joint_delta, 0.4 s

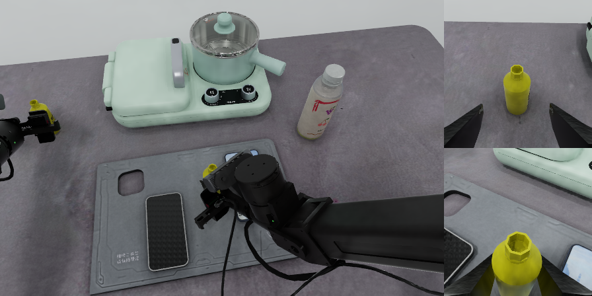R joints 38 105 46 29 3 1, 381 -24 64, 71 48 -52, 56 -83 0, 36. L joints 3 110 66 15 0 0, 539 328 109, 86 4 -51, 5 -100 0, 61. Camera 74 0 607, 57 -8 -82, -14 -99 0

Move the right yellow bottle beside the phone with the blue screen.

R502499499504502498526 L500500500500500500501
